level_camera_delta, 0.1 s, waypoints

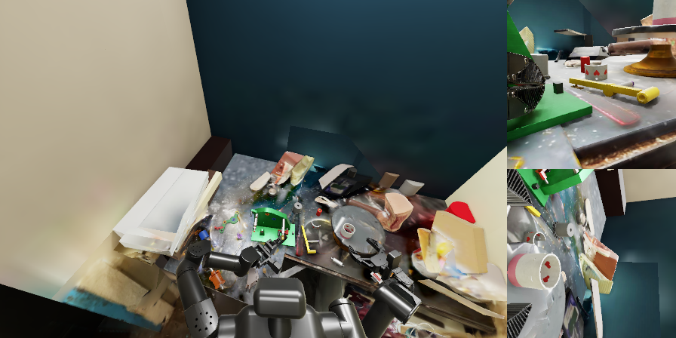R 521 986 456, -35 26 90, 93 0 37, 105. L 184 1149 558, 74 26 61, -20 97 -17, 0. Camera 1192, 0 71 70, 100 0 0

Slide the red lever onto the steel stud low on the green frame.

L501501503500500500500
